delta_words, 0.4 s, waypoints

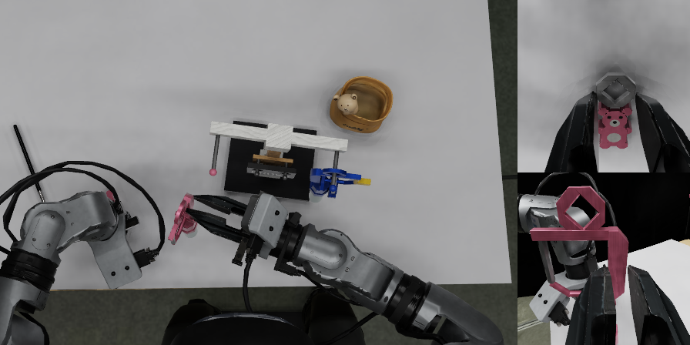R -76 839 113, -94 -1 35, 35 13 93, 13. L -214 1012 105, -1 100 2, -92 0 -38, 27. Camera 1028, 0 98 18, 100 0 0

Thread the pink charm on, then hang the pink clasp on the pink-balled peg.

R right 6 down 5 away 4 tipnear 1 cw 1 tipright 1 close 13 L right 1 down 1 near 3 tipnear 1 close 27
